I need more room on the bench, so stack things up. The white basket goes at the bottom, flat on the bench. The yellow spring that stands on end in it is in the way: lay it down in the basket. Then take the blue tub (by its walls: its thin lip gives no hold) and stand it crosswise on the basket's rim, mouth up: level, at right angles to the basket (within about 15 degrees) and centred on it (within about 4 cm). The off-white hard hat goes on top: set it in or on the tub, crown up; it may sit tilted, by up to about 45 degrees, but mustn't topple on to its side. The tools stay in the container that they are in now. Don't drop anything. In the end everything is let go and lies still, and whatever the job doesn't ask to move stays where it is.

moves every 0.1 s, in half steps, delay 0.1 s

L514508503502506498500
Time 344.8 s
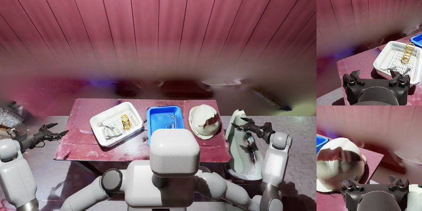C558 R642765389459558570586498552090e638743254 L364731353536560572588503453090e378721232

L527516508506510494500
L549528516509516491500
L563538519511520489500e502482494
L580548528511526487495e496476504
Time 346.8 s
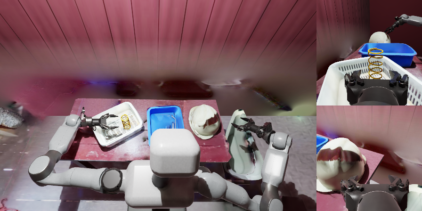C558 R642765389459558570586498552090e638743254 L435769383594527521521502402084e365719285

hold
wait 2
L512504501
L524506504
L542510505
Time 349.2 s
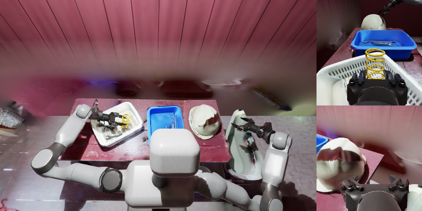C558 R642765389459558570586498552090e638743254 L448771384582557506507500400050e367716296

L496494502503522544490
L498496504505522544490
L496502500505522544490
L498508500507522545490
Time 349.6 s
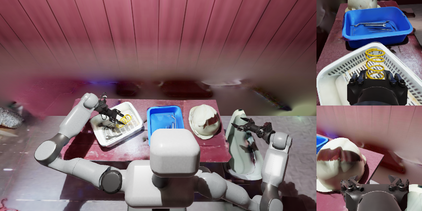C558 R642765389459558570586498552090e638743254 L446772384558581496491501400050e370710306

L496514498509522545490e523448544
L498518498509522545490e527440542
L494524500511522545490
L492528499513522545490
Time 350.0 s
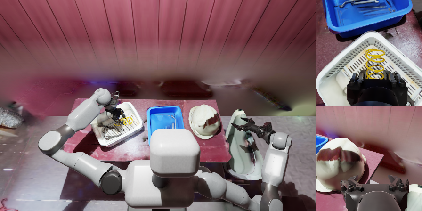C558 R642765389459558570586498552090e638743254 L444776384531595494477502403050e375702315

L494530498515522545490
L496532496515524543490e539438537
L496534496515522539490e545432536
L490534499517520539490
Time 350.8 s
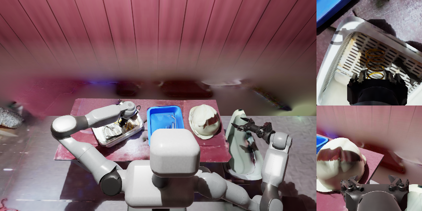C558 R642765389459558570586498552090e638743254 L441790385479597513452502413050e389686329

L496510502
L496508500
L496506500
L496506500
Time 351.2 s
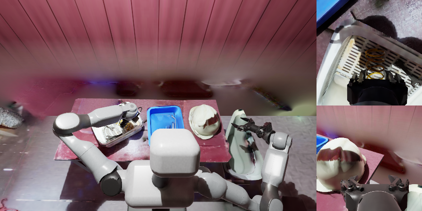C558 R642765389459558570586498552090e638743254 L441790385477596514451502413050e392683331

L496506500
L496506500
L496508498
L496508498
L496506500
L496506500
L496506498
L496506498
L496506500
R488494497502494494500 L496506500500500500522
R476488496505488490500 L496508498500500500522
R458480493509480485494 L502486496500500500517
R449478490512476479494e501478482 L508462497502502500505e513460489
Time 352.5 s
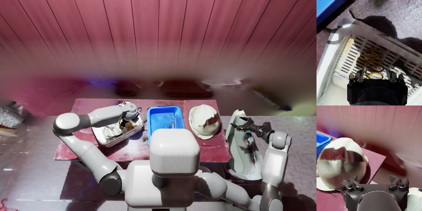C558 R638763388457558569581490558088e638743254 L440791384477596514451501413071e392681329

R431474485514468473491e502474480 L514434495502498494500e506448470
R421478482515464467494 L515416493501494490500
R413480481517462465492 L505400492500480476500
R411480481519460465494 L494390496499470462500
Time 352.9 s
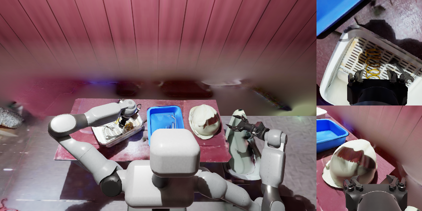C558 R623758385454560565559466573079e639740251 L443776381485598511457504410071e389676321

R413484481517460465492 L470390502499464458500e440504399
R413488483517460465494e506476496 L456398505497462458500e451506404
R411492485517458463492e508470501 L435406505495460459500
R413498483515458463494 L425410504493460459500
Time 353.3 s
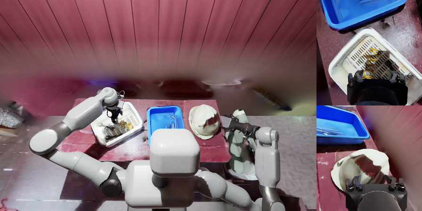C558 R607755382451563560530447579071e639738251 L437757380510599507481509402071e379678305

R413500483515458465492 L428410498495462459500
R413502485515458465495 L430410497497464460500e484502427
R415506485515458463492 L444418494499470464500e502468428
R417506487517458463494e514470525 L448426494500472474500
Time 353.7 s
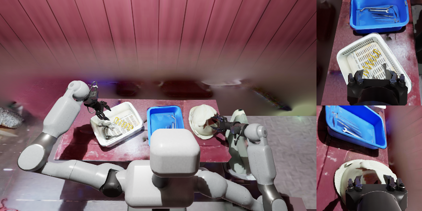C558 R588756379452570553486435574061e641734255 L423738378540591509511505401071e373682289

R419510488515458465492e516466531 L467442491501480482500
R421516486513456465494 L479456490501488486500e511472465
R423518490515456465492 L490478493500494494500e516468479
R424518492515456465494 L492494501
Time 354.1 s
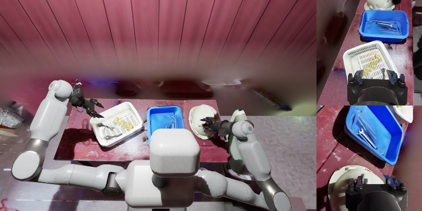C558 R574758377456576548449435557052e644729263 L419729377549586514521503402071e375677282

R429522490513456465500
R430524493511454465500
R436526493511454465500 Le521464494
R440528495511454465500 Le525456492
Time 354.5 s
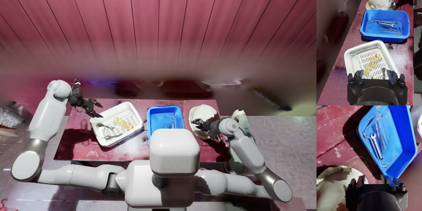C558 R561763375463583542420449530048e646723276 L419729377549586514521503402071e376674281

R444530496511456467500 L494500498
R450530496508456469500
R460528497506462472500 Le516476497
R468524499506468476500 Le520468498
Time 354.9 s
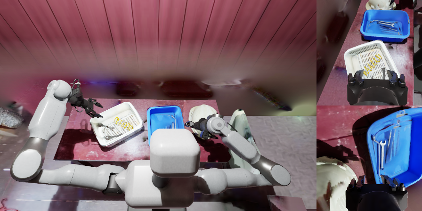C558 R553768375471587539405467502048e646717289 L419729377549586514521503402071e379669280

R476520498505476482500
R484516499503482488500
R490510497500490494500
R496504500 Le510486499
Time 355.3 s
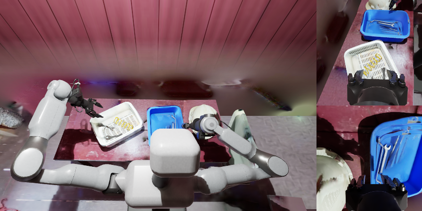C558 R550771375474589538404476489048e645714296 L418729377548587514522503402071e381666280

Le510486499
hold
hold
hold
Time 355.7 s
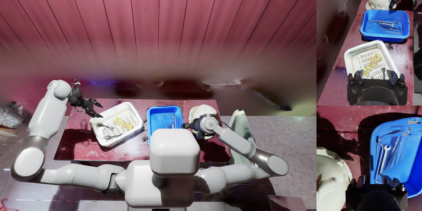C558 R550771375474589538403477488048e645714297 L418729377548587514522504402071e382664280

hold
R496514504
R493524510
R489542513
R485552517
R485556515
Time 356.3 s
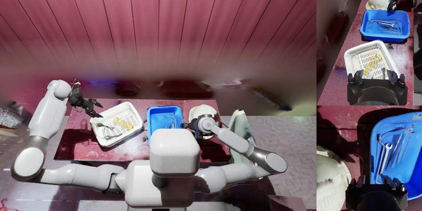C558 R548778379474588539404477488048e644714300 L418729377548587514522504402071e382664280

R485554513
R489540509498500500460
R492530505498500500460
R496514504498500500463
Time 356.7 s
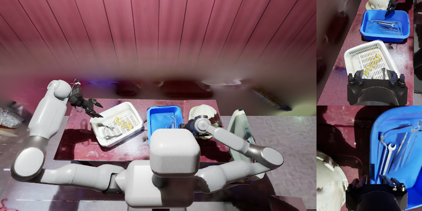C558 R545786382474589538404477488018e643714304 L418729377548587514522504402071e382664280

R498506500498500500482
R500502500500500500493
R500502500500500500493
R500502500500500500492
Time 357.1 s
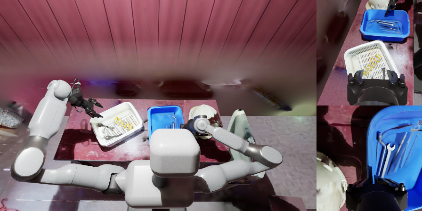C558 R545787382474589538404477488008e642714305 L418729377548587514522504402071e382664280

hold
R502494498
R502486498
R500468498
R500452504
R497446510
R499450510
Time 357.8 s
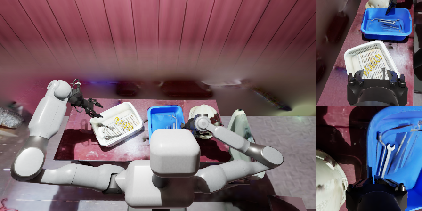C558 R546781381474590536403477488008e642713305 L418729377548587514522504402071e382664280

R498468506
R497484508
R498492504
R500492504
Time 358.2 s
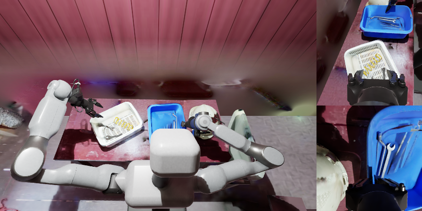C558 R545777381474589537403477488008e642712306 L418729377548587514522504402071e382664280

R500492504
R500494504
R500494504
R498494504
R498494504
R500494504
R500494504
R500494504
R500494504
R496480506
R493466508502498502493
R485450513502494502492
R481440515502492502493
R460430521502490502493
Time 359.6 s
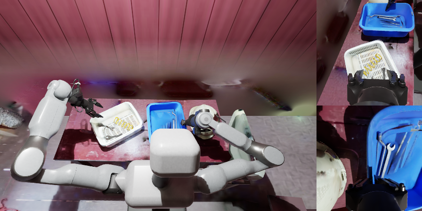C558 R543769382472589535404476484008e641709309 L418729377548587514522504402071e382664280

R444426526502488500492
R420430528504484500493
R402438526504482500493e446430580
R390454523502484500493e433426585
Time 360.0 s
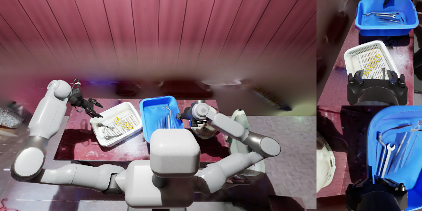C558 R529757387467589533407474475008e633701321 L418729377548587514522504402071e382664280

R388466525502486498493
R382482521500484498492
R378490517500484498492
R378498515500486498493
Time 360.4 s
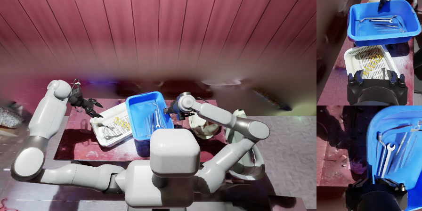C558 R507752392465589530409476466008e618691337 L418729377548587514522504402071e382664280

R378502515500486498492
R380504515500486498493
R383504513500486498493
R385508511500486500492e400482546
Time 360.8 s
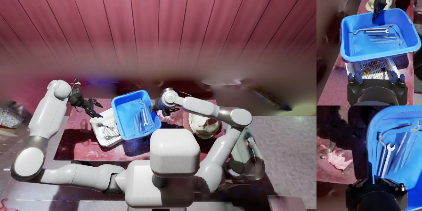C558 R487752395464589528412477459008e602686349 L418729377548587514522504402071e382664280

R385510509500486500492e401486540
R393518510500488498493
R393520508500488498492
R406526503500488498492
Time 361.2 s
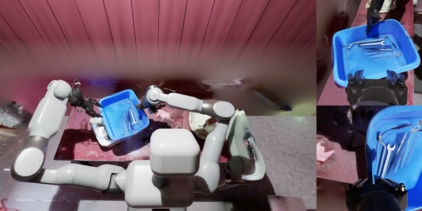C558 R463755398462589525416477451008e582685358 L418729377548587514522504402071e382664280

R416528499500488500492
R450538496498492500492
R478548496
R496540500
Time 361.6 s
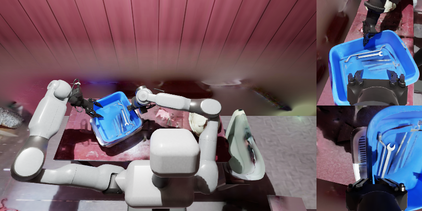C558 R452761398460589523419478446008e571688361 L418729377548587514522504402071e382664280

R500528498
R498514496
R498506496
hold
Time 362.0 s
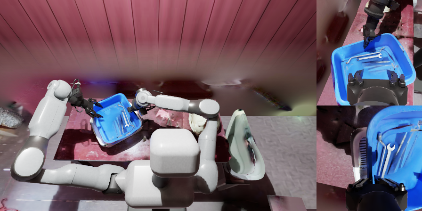C558 R452765398461589522419478446008e571690362 L418729377548587514522504402071e382664280

hold
R500502498500500500540
R500502498500500500540
R500502498500500500533
R500502500500500500514
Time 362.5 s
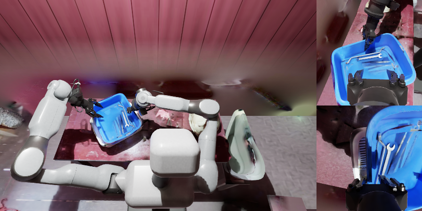C558 R452765398460589523419477446044e571690362 L418729377548587514522504402071e382664280

hold
hold
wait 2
R514484495
R529468490
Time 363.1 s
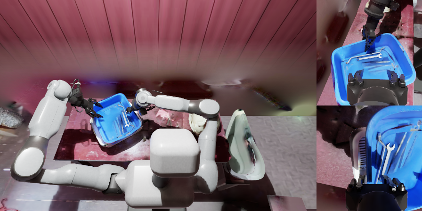C558 R452765398460589522419477446047e572689361 L418729377548587514522504402071e383664280

R537440487502502502500
R537424483502506504500 Le518476501
R532416472501526512500 Le522472502
R529416464502544520500
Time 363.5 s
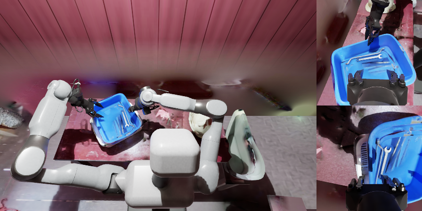C558 R458754394459588524417474451047e579685358 L419729377548586514521504402071e384662280

R571434461503544516509
R615448471501542510509
R638462485500540506511 L516506505500500496500e516482505
R639468491500534506506 L533512509e517480511
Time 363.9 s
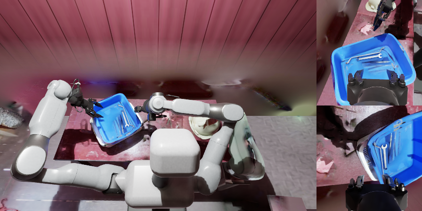C558 R474742388460584537408466480056e594679350 L419729377549586514522504402071e385661280

R641478495498532506507e609494418 L552524506498500494500
R643482497498532504505e605496410 L572528508499500490500
R646486503498532502506 L592532507499500490500
R644490503496530504500 L604534504499502490500
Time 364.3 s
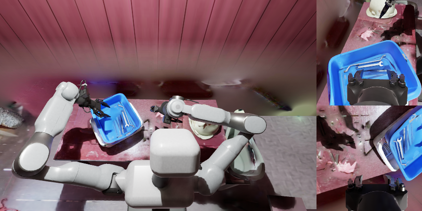C558 R504738387468584544407463504065e617680333 L433733380554583516523503403071e387659283

R644496503494530504506 L610534499501502492505
R644498503494530504500e578532406 L611534497502500494505
R642502505492528503506e568532403 L613534493502502496506
R644502507492528503500 L611534491e499508534
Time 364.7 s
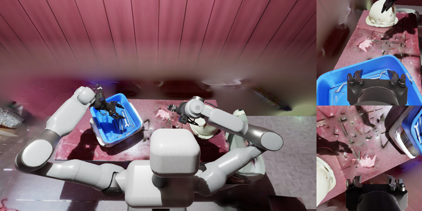C558 R533738387476586545410463523071e632688317 L456740381558579518524504403076e388658288

R642506509492530503505 L611534487500502498500e499508538
R642510511490530503500 L613532487502500496500
R639514513488528505505 L610536485502500500500
R639516515488528505500e525540442 L608538482502502502500
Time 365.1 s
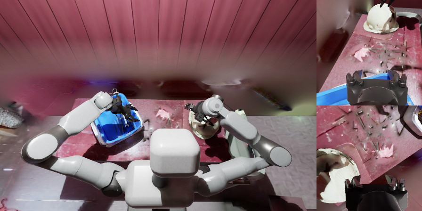C558 R557740389483589543416464540076e640696304 L475745381559578520526506403078e390658295

R637522515486528505506e517510441 L608540480500500504506e535488561
R637524517484528505505 L606542480500500504506e541490567
R637526523482530505507 L608542480500500504507
R634530525479530506505 L604544480498500506500
